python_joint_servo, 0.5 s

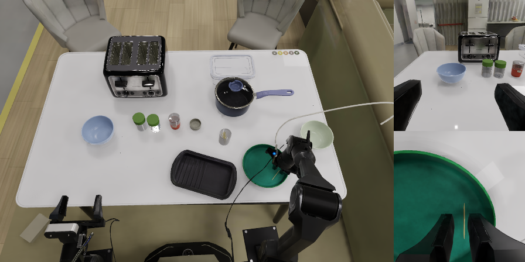R joints -22 104 -60 1 50 26, 300 -392 33, -1 0 -100, -70 -71 0, 14. L joints -4 1 3 0 5 2, 186 296 185, 100 -1 -7, -1 -100 -5, 82. Camera 5 -46 975, 45 -3 -89, -6 -100 1
right.servo_j([-0.385, 1.817, -1.042, 0.013, 0.880, 0.461])
right.gripper.move(0.014)
left.servo_j([-0.074, 0.016, 0.051, -0.006, 0.083, 0.039])
left.gripper.move(0.082)

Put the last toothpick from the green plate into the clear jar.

right.servo_j([-0.394, 1.843, -0.997, 0.003, 0.801, 0.454])
